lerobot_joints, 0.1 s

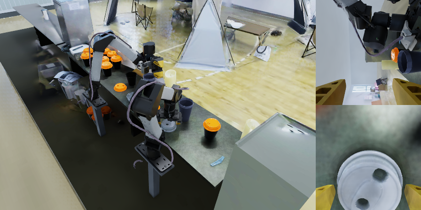R joints 24 70 34 -41 -6 -22, 192 -204 34, 16 19 -97, 73 -68 -1, 81. L joints -27 106 62 46 81 88, 291 -23 242, -31 -95 0, 0 1 -100, 56. Camera -426 -849 852, 51 60 -62, 77 -64 0
{"right_j1.pos": 24.4, "right_j2.pos": 69.8, "right_j3.pos": 34.1, "right_j4.pos": -41.1, "right_j5.pos": -5.6, "right_j6.pos": -22.1, "right_grip.pos": 86, "left_j1.pos": -27.0, "left_j2.pos": 106.1, "left_j3.pos": 61.8, "left_j4.pos": 45.6, "left_j5.pos": 81.4, "left_j6.pos": 88.0, "left_grip.pos": 60}

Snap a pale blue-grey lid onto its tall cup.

{"right_j1.pos": 24.6, "right_j2.pos": 70.9, "right_j3.pos": 34.3, "right_j4.pos": -41.2, "right_j5.pos": -5.3, "right_j6.pos": -22.0, "right_grip.pos": 79, "left_j1.pos": -27.0, "left_j2.pos": 106.1, "left_j3.pos": 61.8, "left_j4.pos": 45.6, "left_j5.pos": 81.4, "left_j6.pos": 88.0, "left_grip.pos": 60}
